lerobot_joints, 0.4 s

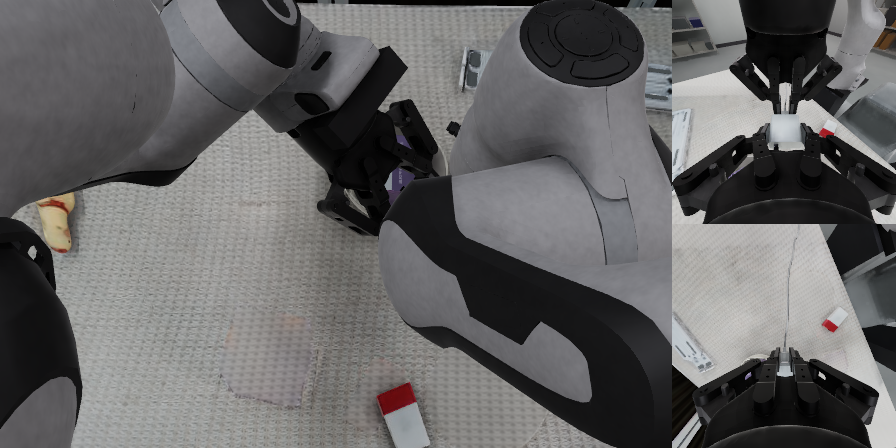R joints 20 -13 -5 -157 1 146 92, 384 -143 163, 3 4 -100, -84 55 0, 14. L joints -30 20 8 -121 -59 110 94, 412 -101 162, -44 -66 -61, -84 55 1, 46. Camera 108 -22 859, 38 0 -92, 1 -100 0
{"right_j1.pos": 19.9, "right_j2.pos": -13.3, "right_j3.pos": -5.4, "right_j4.pos": -157.1, "right_j5.pos": 1.1, "right_j6.pos": 145.9, "right_j7.pos": 91.9, "right_grip.pos": 17, "left_j1.pos": -30.2, "left_j2.pos": 20.1, "left_j3.pos": 8.4, "left_j4.pos": -121.4, "left_j5.pos": -59.3, "left_j6.pos": 110.4, "left_j7.pos": 94.1, "left_grip.pos": 54}

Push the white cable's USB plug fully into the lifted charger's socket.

{"right_j1.pos": 20.0, "right_j2.pos": -11.9, "right_j3.pos": -5.3, "right_j4.pos": -155.7, "right_j5.pos": 1.0, "right_j6.pos": 145.5, "right_j7.pos": 91.2, "right_grip.pos": 0, "left_j1.pos": -30.6, "left_j2.pos": 19.8, "left_j3.pos": 8.7, "left_j4.pos": -121.5, "left_j5.pos": -58.9, "left_j6.pos": 111.5, "left_j7.pos": 93.3, "left_grip.pos": 7}
